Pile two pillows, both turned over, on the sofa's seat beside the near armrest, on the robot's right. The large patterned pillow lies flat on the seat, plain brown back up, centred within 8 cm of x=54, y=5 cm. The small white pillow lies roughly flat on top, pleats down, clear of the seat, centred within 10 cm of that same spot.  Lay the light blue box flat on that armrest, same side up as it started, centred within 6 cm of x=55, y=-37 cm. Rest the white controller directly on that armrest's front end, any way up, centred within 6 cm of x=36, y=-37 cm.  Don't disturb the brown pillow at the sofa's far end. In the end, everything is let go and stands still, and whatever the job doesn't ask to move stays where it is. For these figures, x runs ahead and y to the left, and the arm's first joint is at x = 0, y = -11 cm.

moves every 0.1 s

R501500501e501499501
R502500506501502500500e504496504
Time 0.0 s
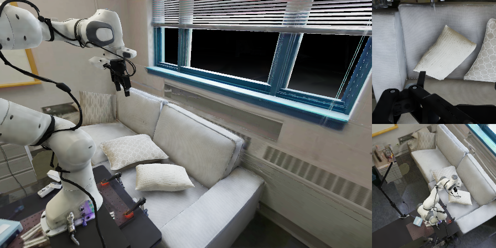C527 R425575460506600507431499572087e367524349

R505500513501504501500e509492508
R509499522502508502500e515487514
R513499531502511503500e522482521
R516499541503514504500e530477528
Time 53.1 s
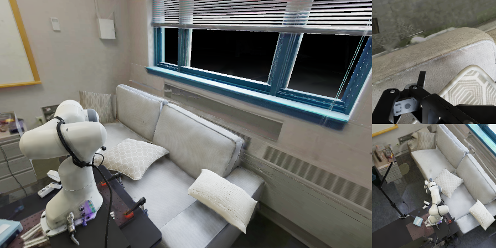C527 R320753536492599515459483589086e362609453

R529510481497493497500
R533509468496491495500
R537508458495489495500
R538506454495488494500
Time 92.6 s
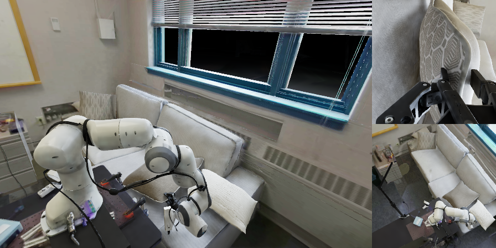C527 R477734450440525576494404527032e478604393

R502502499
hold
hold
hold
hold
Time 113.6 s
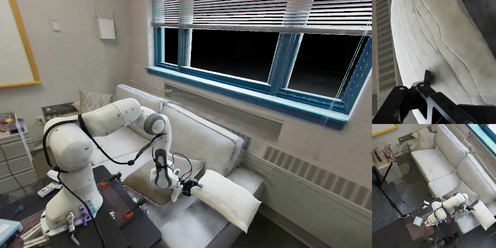C527 R536733465595531499469595500069e454596441

R500499499500500500460
R500499499500500500460
R499500499500500500460
R499500499500500500460
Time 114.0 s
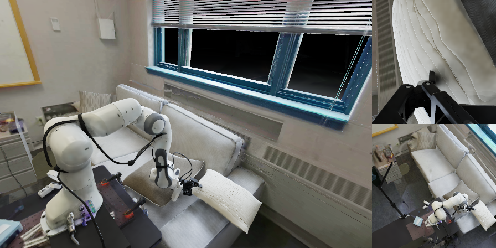C527 R536733465595531499469595500063e454596441

R499500499500500500460
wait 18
R495490500500500498490
R491480500500500496490
R488470501500500494490
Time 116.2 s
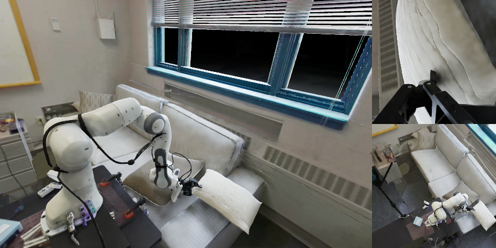C527 R535732463596529499471596499059e454595442

R485463504501500493460
R485454506501499492460
R486447507501499492460
R486437507501499493460
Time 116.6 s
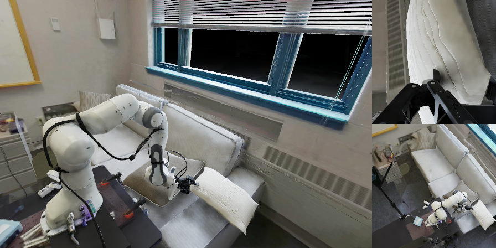C527 R529725463597526498474596498052e451589444

R487427507502499494460
R493437507502499494460
R498450507502499494460
R502463506502500494460
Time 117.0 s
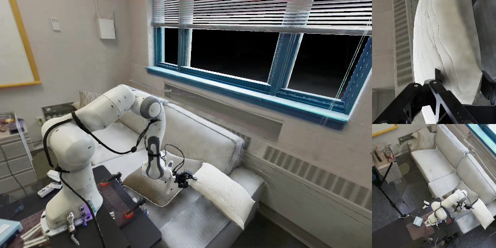C527 R526714463597526499474597498049e449578445

R504473506502500494460
R505478507502500494460
R506479509502499494490
R506482509502499495490
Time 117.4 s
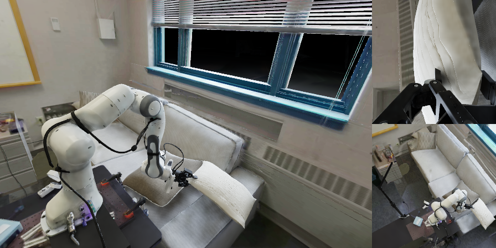C527 R526710463597523499477597499049e448576445

R504487507502499497490
R502492504
R500497501
hold
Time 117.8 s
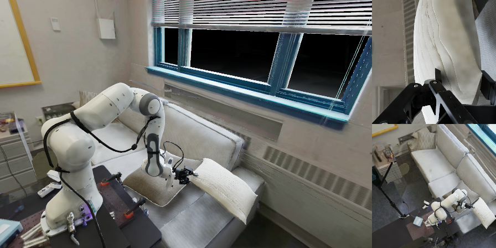C527 R527707464598521499479598500049e448575445

R500502500
R500502501
R501502501
R501502501
R501502501
R501502501
R501502501
R501502501
R501502501
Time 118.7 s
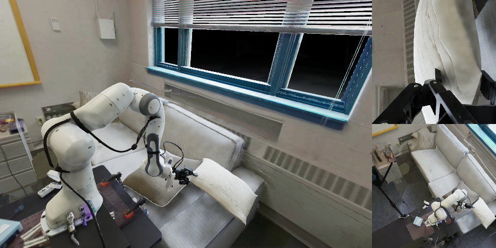C527 R527707464598521500479598500049e448574444

R501502500
R501502500
R501502500
R501502500
R501502499
R491481500500501507490
R481460501500501514490
R474438501500501521490
R469420499499501526490
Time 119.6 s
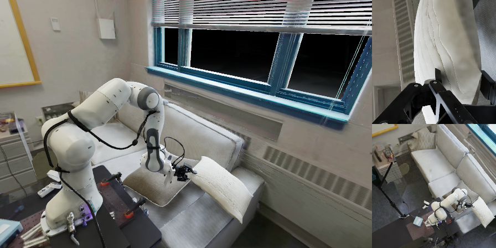C527 R523702467595532501468595501048e446564441

R475431494498501520490
R477426489498501520490
R478427487498501522490
R478424489498501525490
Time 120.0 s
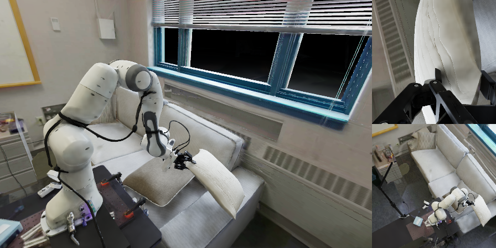C527 R519683467586550500450586502048e441541428

R481414492498500526490
R485431494499499519490
R485432496500499518490
R484435496501499520490
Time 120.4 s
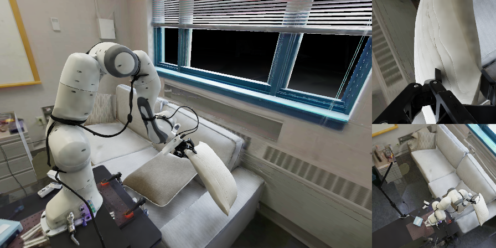C527 R517663465574567498433574502048e433525413

R484435497502501523490
R487432499505501522490
R491445500505500516490
R491449500507501515490
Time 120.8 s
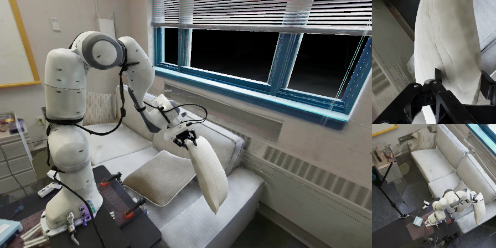C527 R516648464558581496419559508048e425518403

R490452501508503516490
R491453503510506518490
R494452504512508517490
R496454502512510516490
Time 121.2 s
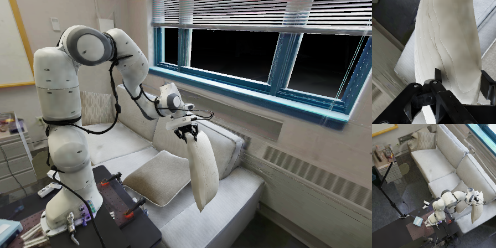C527 R514639463541591498411540521048e419515398

R497457501512512515490
R500459503513513515490
R502459505513513515490
R504461506513513515490
